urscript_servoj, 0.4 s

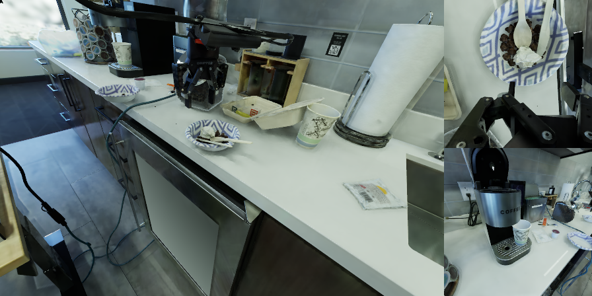R joints -23 18 -10 -109 5 126 -117, 520 -329 104, -1 3 -100, -99 17 1, 68. Camera 207 -673 282, 64 52 -56, 67 -73 10
servoj([-0.4036, 0.3128, -0.1791, -1.8995, 0.0862, 2.1980, -2.0376])
rq_move(58)

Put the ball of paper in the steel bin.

servoj([-0.4103, 0.3324, -0.1830, -1.9050, 0.0817, 2.2420, -2.0456])
rq_move(60)
